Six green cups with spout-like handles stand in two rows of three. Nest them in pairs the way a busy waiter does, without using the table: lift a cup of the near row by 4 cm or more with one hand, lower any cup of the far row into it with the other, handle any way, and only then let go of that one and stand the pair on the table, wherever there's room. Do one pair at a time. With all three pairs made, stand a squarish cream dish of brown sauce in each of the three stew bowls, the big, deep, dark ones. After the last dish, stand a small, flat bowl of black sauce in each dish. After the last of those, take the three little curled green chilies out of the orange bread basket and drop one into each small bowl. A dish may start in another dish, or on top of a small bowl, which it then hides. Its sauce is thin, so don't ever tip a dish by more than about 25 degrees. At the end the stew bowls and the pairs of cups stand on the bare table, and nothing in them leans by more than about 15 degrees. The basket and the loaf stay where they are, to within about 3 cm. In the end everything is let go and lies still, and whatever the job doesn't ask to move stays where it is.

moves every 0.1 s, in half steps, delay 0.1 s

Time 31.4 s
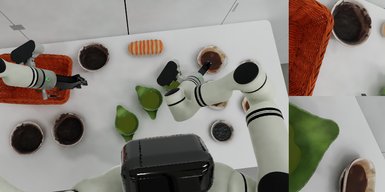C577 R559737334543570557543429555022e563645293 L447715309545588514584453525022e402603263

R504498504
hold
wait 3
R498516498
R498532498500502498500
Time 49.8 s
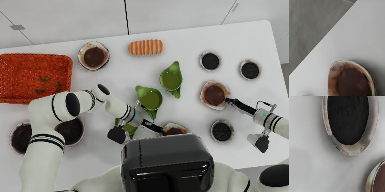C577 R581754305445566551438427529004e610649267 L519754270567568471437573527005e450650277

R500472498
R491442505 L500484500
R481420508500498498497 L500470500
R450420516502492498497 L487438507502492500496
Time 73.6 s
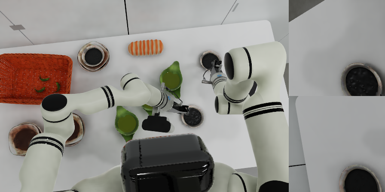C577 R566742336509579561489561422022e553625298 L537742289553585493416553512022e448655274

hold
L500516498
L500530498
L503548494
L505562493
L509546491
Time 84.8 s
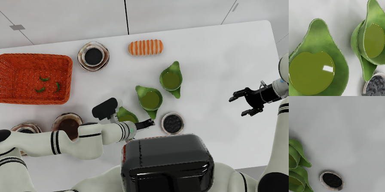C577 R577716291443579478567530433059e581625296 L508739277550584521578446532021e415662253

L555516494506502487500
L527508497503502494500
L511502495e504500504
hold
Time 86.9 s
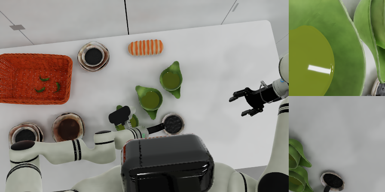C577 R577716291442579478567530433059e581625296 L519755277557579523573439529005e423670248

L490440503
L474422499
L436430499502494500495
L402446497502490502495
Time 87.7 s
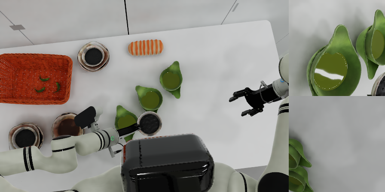C577 R577716291442579478567530433059e581625296 L492734274556578527571438534005e399651240

L354494489500488502495
L354500487500488502495
L355504483498488502495
L358502488500488502495
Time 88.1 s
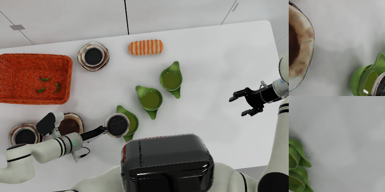C577 R577716291442579478567530433059e581625296 L464733272554578531568438539005e387630230

L360508488500488502495
L365510487498488500495
L379512486498490500495
L395512488500494500495e499504476
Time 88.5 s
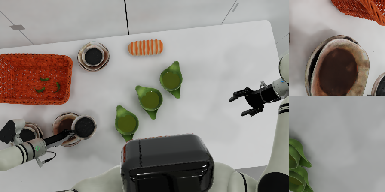C577 R577716291442579478567530433059e581625296 L435735269550579535565439545005e386619227

L431508490500496498495e499512478
L460510483498498498496
L493504493
L502502496
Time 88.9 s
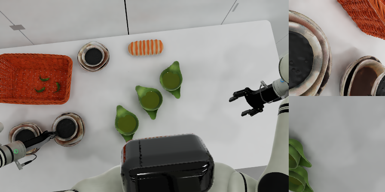C577 R577716291442579478567530433059e581625296 L421736268549579537564439546005e386620224

L509500495
L507500495
L504500496
L504500496
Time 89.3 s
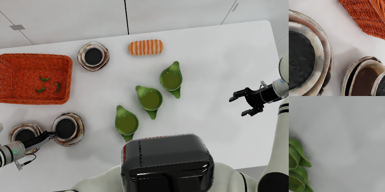C577 R577716291442579478567530433059e581625296 L421737268549579537563438547005e386621224

hold
hold
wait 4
L500512502
L498522502
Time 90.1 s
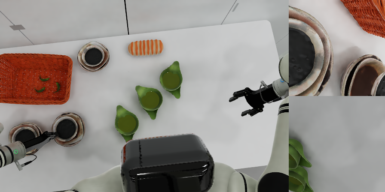C577 R577716291442579478567530433059e581625296 L421737268550579537563438547005e386621224

L500530502
L502534502
L504530500
L506522501
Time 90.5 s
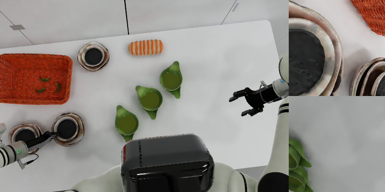C577 R577716291442579478567530433059e581625296 L420743268549579537563438547005e386627225

L502510500500500500514
L500502498500500500506
L487490490
L476482485
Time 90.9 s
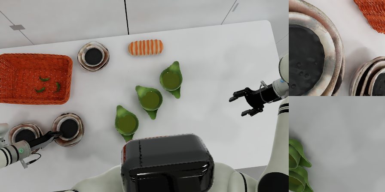C577 R577716291442579478567530433059e581625296 L422744268551578537562437547012e386628225

L463460486499504506500
L463440492501510508500
L457420527504526521514
L458408554505540529514
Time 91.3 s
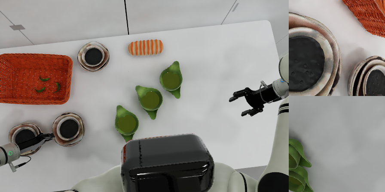C577 R577716291442579478567530433059e581625296 L416735266550580533568440543013e386619226

L452418585510554537514
L445440590509560541507
L452466599509564541500
L455486597509564541500
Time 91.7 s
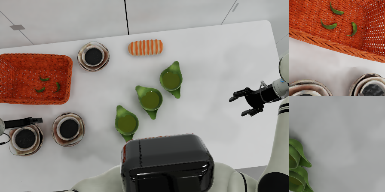C577 R577716291442579478567530433059e581625296 L406722280537591520591460511029e390604239

L463516594510564537500e526522573
L463538592508562537500e528542576
L469566577504556535500
L478580570505550529500
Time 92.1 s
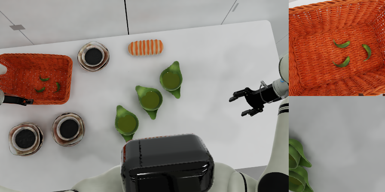C577 R577716291442579478567530433059e581625296 L396726299517598513594488468030e395607254

L491566541502534518500
L500546520501518510500
L499520510500508504500
L500506504
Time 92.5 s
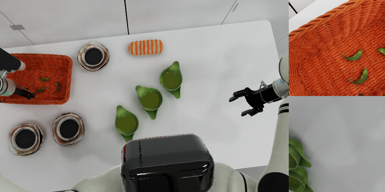C577 R577716291442579478567530433059e581625296 L393738307507599512586500448030e400618262

hold
hold
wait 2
L503502506499506506500
L509504511499510510500
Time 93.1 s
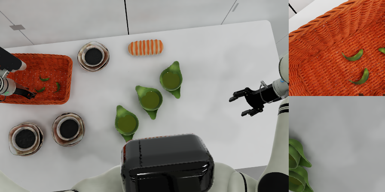C577 R577716291442579478567530433059e581625296 L393738307506599511585501447030e401618264

L520512520496520518500
L521518527493528525500
L523538527494524517500
L514558522497514508500
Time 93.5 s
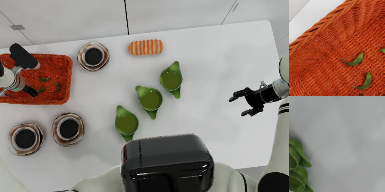C577 R577716291442579478567530433059e581625296 L395741311494600508577510437030e408619270

L502558500498504504500
L507550493
L502536498498500500492
L502528496498500498492
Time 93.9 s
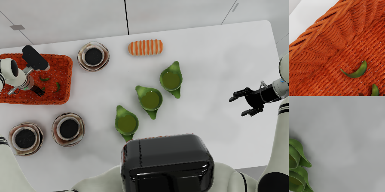C577 R577716291442579478567530433059e581625296 L396751313491599508574511434028e412629273

L505520493500500498483
L503514494500500500487
L500506498500500500483
L498502498498500500489
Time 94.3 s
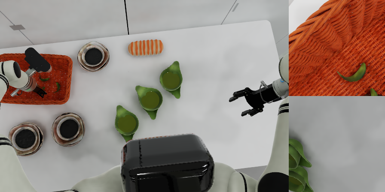C577 R577716291442579478567530433059e581625296 L397755313492599508574511433011e413633272

L498502496498500500491
L500502496500500500491
L500486498500500500491
L500470498
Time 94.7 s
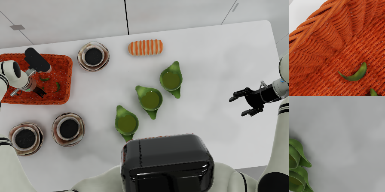C577 R577716291442579478567530433059e581625296 L397755312493599507574510433010e413632272

L494432495500504502491
L489402493502508502491
L480386467504524502491
L473386441504540502491
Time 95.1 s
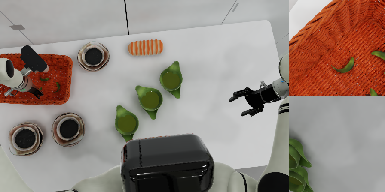C577 R577716291442579478567530433059e581625296 L398741308494600506569509428010e409618270

L466412408502554502491
L462438395504560502491
L464478375502562502491
L464502375504564500491
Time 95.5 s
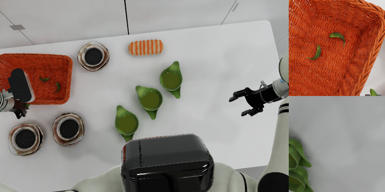C577 R577716291442579478567530433059e581625296 L394727288497600509532510406010e399599256

L469530382500556500491
L467546387498546502491
L483542422498530502491
L486530444498514502491
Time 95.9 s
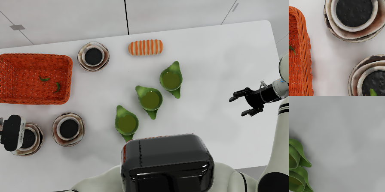C577 R577716291442579478567530433059e581625296 L389733267501599511490511401010e391601240

L498514482500508500491e492514481
L499506490
L498502496
hold
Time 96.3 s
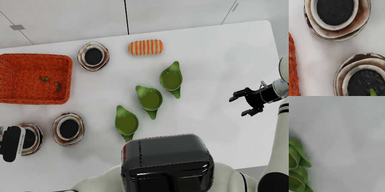C577 R577716291442579478567530433059e581625296 L388735263501599511486511402010e389604236

hold
L498512498
L498524498
L500532496
L502536496
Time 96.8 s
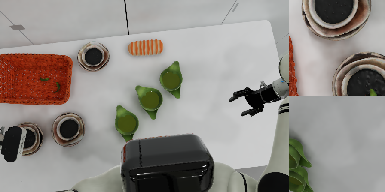C577 R577716291442579478567530433059e581625296 L388738263501599510486511402010e389606237

L502530496
L504524498
L500512498500500498514
hold
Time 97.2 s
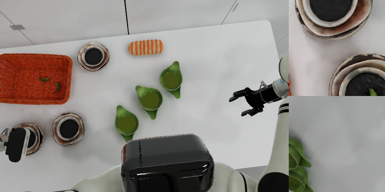C577 R577716291442579478567530433059e581625296 L388744263501599511485511402010e388611239

L497498494500498500512
L498496498
L498482498
L496470500
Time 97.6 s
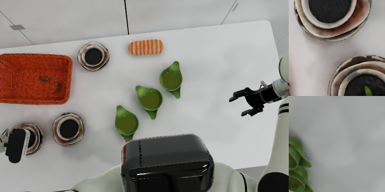C577 R577716291442579478567530433059e581625296 L389743262502599511486511402023e388610237

L493452507500502504507
L496438516499502506507
L500438556503506512500
L502442591504510519500
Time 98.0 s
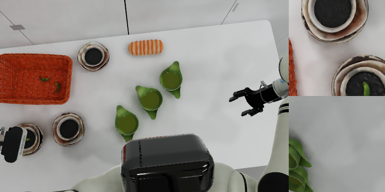C577 R577716291442579478567530433059e581625296 L389734263499600509486508401029e391602240

L516450639507522523500
L525460650507524525500
L531478652505528527500
L524494642503522529500
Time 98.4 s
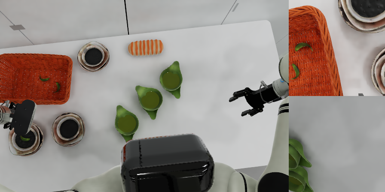C577 R577716291442579478567530433059e581625296 L390726287483598512476508403030e404596259

L523520629499520526500
L526538626499518524500
L523554599500512520500
L525562581500512518500
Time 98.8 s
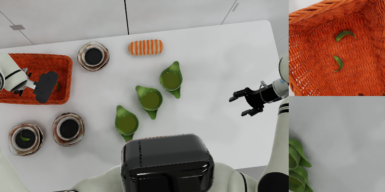C577 R577716291442579478567530433059e581625296 L392729314466593517463504407030e417606275

L517552548499508512500
L515538524497504506500
L503518508
L504508500
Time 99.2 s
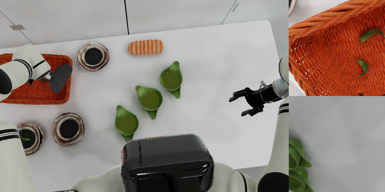C577 R577716291442579478567530433059e581625296 L395738325460590519459500409030e425619281

L500502498
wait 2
L502512498500496500500
L506524499500494500500
L513544495498490500500
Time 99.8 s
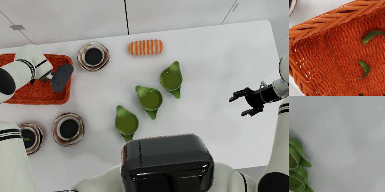C577 R577716291442579478567530433059e581625296 L395739325459590518460500408030e426622281

L513558493498486500500
L511558489498490498500
L509548489
L503532494500500500491
